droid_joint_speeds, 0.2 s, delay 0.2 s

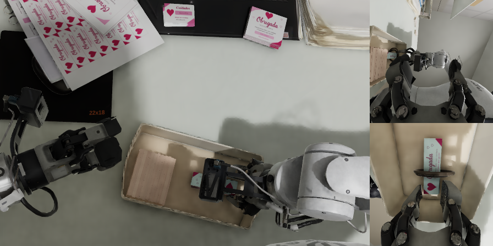R joints -32 -44 -7 -122 -42 7 62, 222 -57 38, 6 30 -95, 97 -23 -1, 36. L joints 60 -14 -13 -104 -65 -42 -33, 292 172 197, 39 -92 -4, 16 3 99, 69. Camera 153 188 854, 23 -18 -96, -5 -98 18

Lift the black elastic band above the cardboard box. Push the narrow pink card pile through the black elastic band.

[0.14, 0.10, 0.11, -0.27, 0.17, 0.04, 0.21, 0.68, 0.00, 0.00, 0.00, 0.00, 0.00, 0.00, 0.00, 0.42]
